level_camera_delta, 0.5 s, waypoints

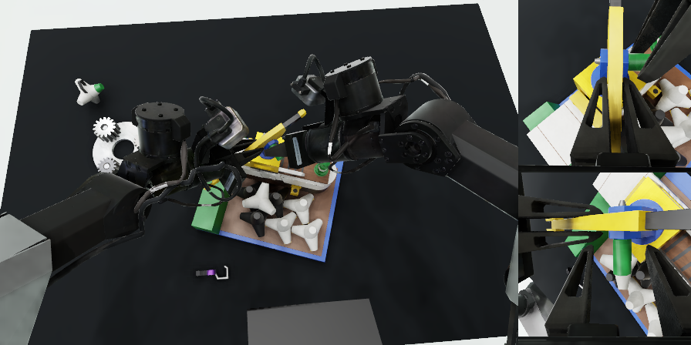R 33 503 202, -68 71 18, 71 56 44, 39. L -8 503 206, 74 49 46, 53 0 -85, 10. Camera 677, 0 95 30, 100 0 0

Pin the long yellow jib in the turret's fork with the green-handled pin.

R525480497499499499501 L500500501501500499490
